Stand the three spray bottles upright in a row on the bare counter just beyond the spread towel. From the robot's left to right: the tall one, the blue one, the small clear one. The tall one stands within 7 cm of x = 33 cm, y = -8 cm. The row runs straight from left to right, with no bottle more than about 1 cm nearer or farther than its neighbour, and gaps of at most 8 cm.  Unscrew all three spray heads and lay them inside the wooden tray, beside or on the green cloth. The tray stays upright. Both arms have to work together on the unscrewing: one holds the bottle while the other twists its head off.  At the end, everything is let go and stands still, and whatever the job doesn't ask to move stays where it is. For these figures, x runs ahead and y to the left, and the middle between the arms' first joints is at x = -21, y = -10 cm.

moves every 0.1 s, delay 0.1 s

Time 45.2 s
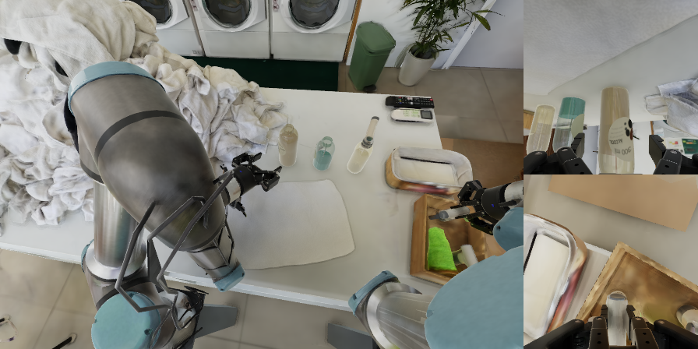C561 R622671308496598520519521404022 L495665354559544568424500565077

R499509499
R499505499
R499503499
R499503499
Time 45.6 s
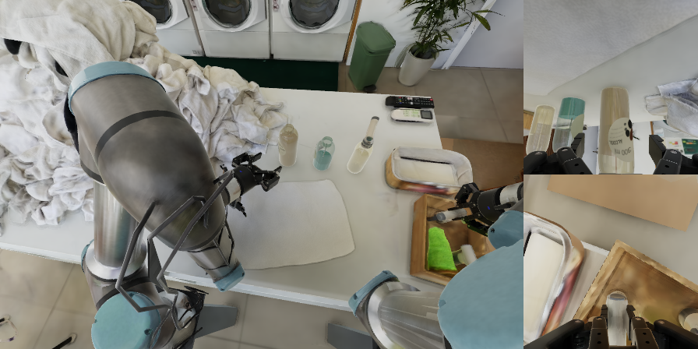C561 R622673308496598521519521404022 L495665354559544568424500565077

R499502500
hold
hold
hold
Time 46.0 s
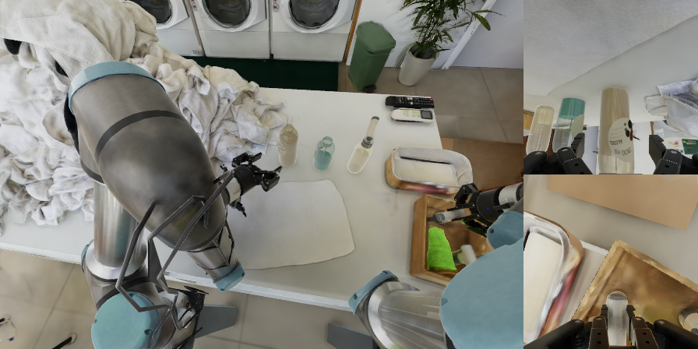C561 R622674308496598520519521404022 L495665354559544568424500565077

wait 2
R500499500500500500514 L504500498
R500499500500500500511 L509500497
R501499500500500500511 L521500493
R501499500500500500511 L532501490
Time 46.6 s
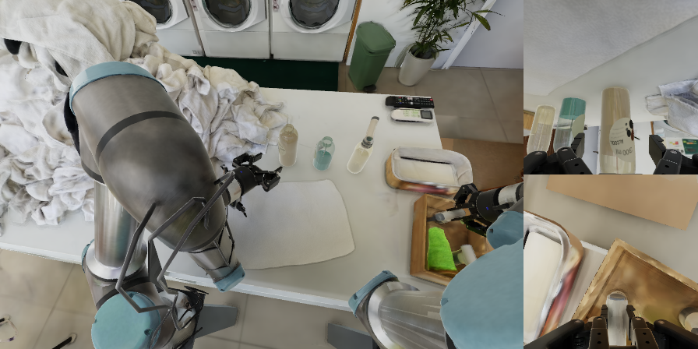C561 R622674308496598520518521404024 L496665353559544568425500566077

R501494500500500500506 L550501486
R501489500 L564501483
R501475500 L577502483
R500462500 L586502483
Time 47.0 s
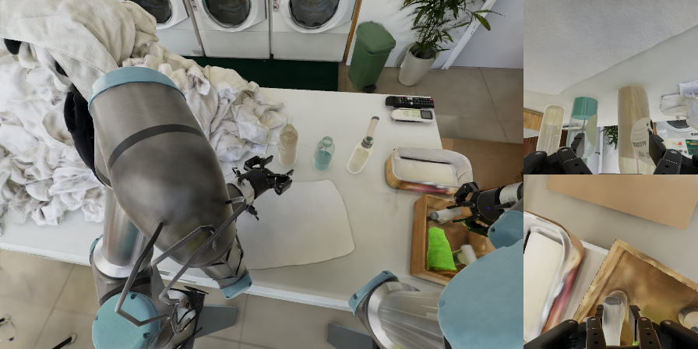C561 R622673308495598520518521404033 L506666350559545568425500566077

R499442501500499499500 L593502486
R498427502 L596502488
R491415507499495498500 L596502492
R484408513499492498500 L594502496
